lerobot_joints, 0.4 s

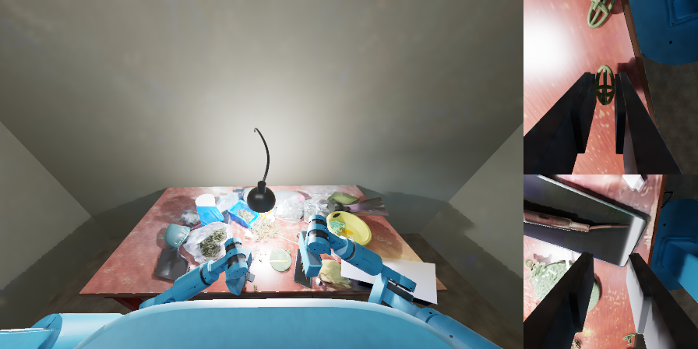R joints 135 -89 30 98 43 -116 -16, 370 -184 102, 1 -1 -100, -100 0 -1, 24. L joints -103 -101 157 -100 -8 112 38, 339 88 36, 2 -4 -100, -94 33 -3, 13. Torso joints 291. Base. Camera 53 0 798, 83 0 -55, 0 -100 -1
{"right_j1.pos": 134.9, "right_j2.pos": -89.3, "right_j3.pos": 29.5, "right_j4.pos": 98.4, "right_j5.pos": 43.0, "right_j6.pos": -116.4, "right_j7.pos": -16.5, "right_grip.pos": 33, "left_j1.pos": -103.1, "left_j2.pos": -100.8, "left_j3.pos": 157.4, "left_j4.pos": -99.5, "left_j5.pos": -8.4, "left_j6.pos": 111.7, "left_j7.pos": 38.2, "left_grip.pos": 18, "t1.pos": 290.6, "forward.pos": 0.0, "left.pos": 0.0, "turn_left.pos": 0.0}

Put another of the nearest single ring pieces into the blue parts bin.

{"right_j1.pos": 134.9, "right_j2.pos": -89.3, "right_j3.pos": 29.5, "right_j4.pos": 98.4, "right_j5.pos": 43.0, "right_j6.pos": -116.4, "right_j7.pos": -16.5, "right_grip.pos": 33, "left_j1.pos": -101.6, "left_j2.pos": -103.6, "left_j3.pos": 145.2, "left_j4.pos": -110.4, "left_j5.pos": -1.7, "left_j6.pos": 112.7, "left_j7.pos": 23.7, "left_grip.pos": 8, "t1.pos": 290.6, "forward.pos": 0.0, "left.pos": 0.0, "turn_left.pos": 0.0}
